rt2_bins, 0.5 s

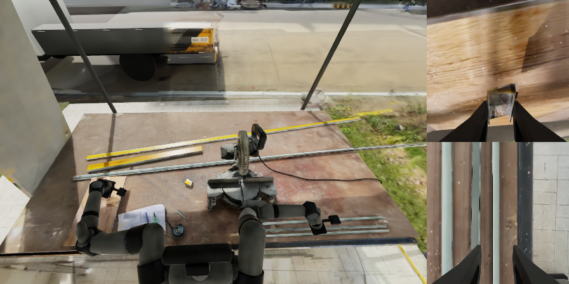R 194 -619 111, -1 -48 -88, -100 2 0, 25. L 448 585 148, 5 35 -94, -99 16 1, 21. Camera -119 -39 1187, 68 -3 -73, -6 -100 -1

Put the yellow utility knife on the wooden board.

0 128 128 128 128 128 128 181 127 140 105 126 127 135 213
